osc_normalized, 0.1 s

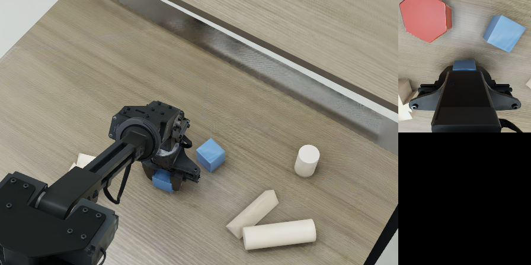R 317 74 21, -1 0 -100, 20 -98 -1, 30. Camera 31 -188 844, 39 28 -88, 58 -81 0

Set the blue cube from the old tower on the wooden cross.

[-0.055, 0.049, 0.075, 0.001, 0.011, -0.007, 0.32]
